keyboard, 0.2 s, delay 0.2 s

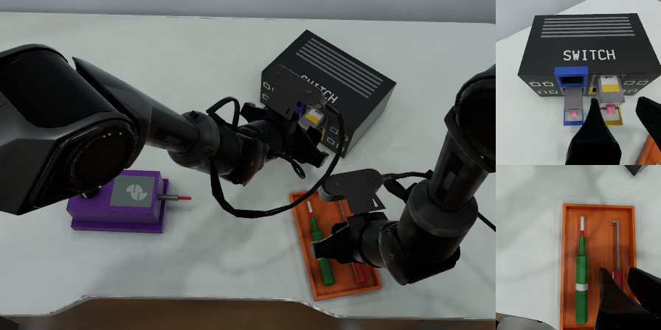R 157 658 238, -9 91 41, 98 1 20, 27. L 92 612 402, 50 64 59, 77 -1 -64, 45. Camera 707, 1 88 48, 100 -1 0

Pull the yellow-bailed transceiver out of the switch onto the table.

R> a7 r1 s7 q1
